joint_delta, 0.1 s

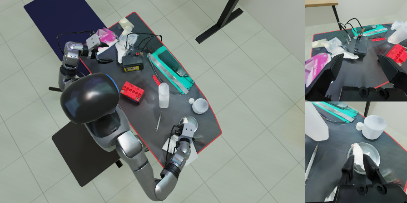R joints 9 -72 6 -14 48 12 23, 253 -215 44, 63 48 -61, 63 -78 3, 19. L joints 18 39 71 -47 -18 74 -77, 164 279 173, 76 -31 -57, -34 -94 5, 82. Camera 70 -182 905, 15 19 -97, 78 -62 0

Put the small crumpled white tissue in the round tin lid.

R461521525547480493522481
